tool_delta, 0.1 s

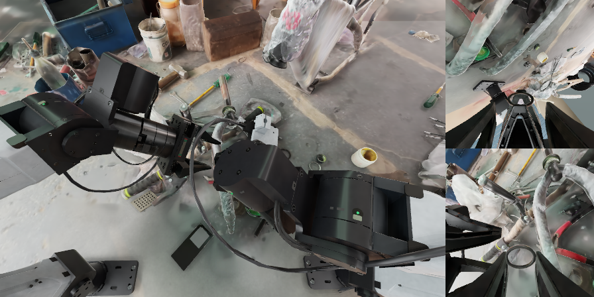R 8 344 163, -40 62 67, 85 52 3, 32. L -26 335 172, 78 62 7, 37 -55 75, 53. Camera 551, 1 88 48, 100 -1 0

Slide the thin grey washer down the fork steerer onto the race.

R500500500500500500496 L498501512501501500499
